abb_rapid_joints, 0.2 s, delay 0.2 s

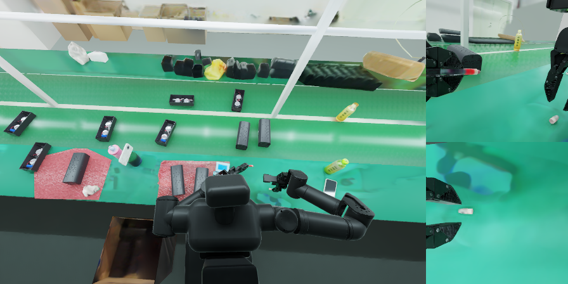R joints 76 -80 -38 -138 1 46 49, 233 -380 56, 0 3 -100, 99 -12 0, 32. L joints -7 17 -57 -107 -72 8 -24, 359 -189 121, 54 -76 -36, -34 20 -92, 11. Camera -43 37 1244, 46 0 -89, 0 -100 0
T_ROB_R: MoveAbsJ [75.8,-80.4,-38.4,-137.9,0.6,46.2,49.1], vmax, fine, tool0;
T_ROB_R: g_MoveTo 31.9;
T_ROB_L: MoveAbsJ [-6.7,16.9,-57.1,-107.1,-71.7,7.8,-24.2], vmax, fine, tool0;
T_ROB_L: g_MoveTo 11.2;

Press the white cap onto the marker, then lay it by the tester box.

T_ROB_R: MoveAbsJ [76.8,-79.4,-37.7,-138.5,1.7,47.4,48.2], vmax, fine, tool0;
T_ROB_R: g_MoveTo 32.7;
T_ROB_L: g_MoveTo 0.0;
